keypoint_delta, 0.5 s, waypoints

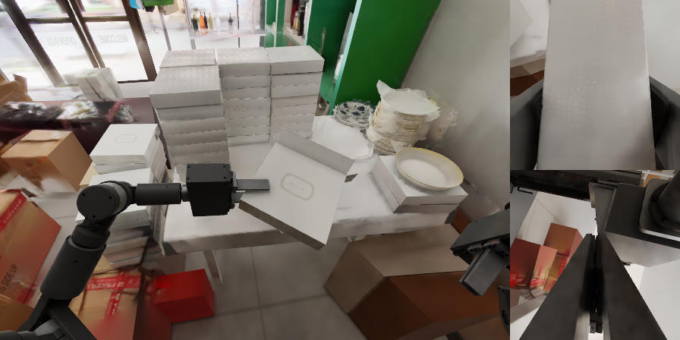R 338 364 127, -78 20 -59, -3 -96 -29, 0. L 13 386 336, 98 12 14, 14 -97 -19, 43. Base. Head 0 44. Camera 614, 0 69 72, 100 0 0

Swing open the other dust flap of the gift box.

R500500500500500500500500500 L528586558464510608469499577 B500500500
